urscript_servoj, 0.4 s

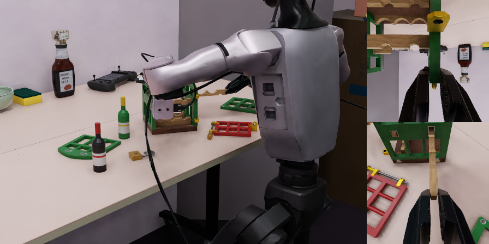R joints -17 -51 -1 -7 26 29 59, 295 -152 82, 43 75 -49, 86 -51 -1, 8. L joints -47 72 -48 -24 97 -22 -20, 344 101 118, 76 -43 -49, 50 87 2, 10. Camera -585 954 466, 66 -68 -32, -72 -69 0
servoj([-0.3050, -0.8954, -0.0164, -0.1259, 0.4582, 0.5028, 1.0376]) # right
rq_move(229) # right
servoj([-0.8242, 1.2550, -0.8409, -0.4166, 1.6907, -0.3787, -0.3447]) # left
rq_move(224) # left

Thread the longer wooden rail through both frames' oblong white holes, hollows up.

servoj([-0.3496, -0.8743, 0.0250, -0.1288, 0.4448, 0.5313, 1.0108]) # right
rq_move(255) # right
servoj([-0.8100, 1.2549, -0.8739, -0.4090, 1.6837, -0.4182, -0.3359]) # left
rq_move(255) # left
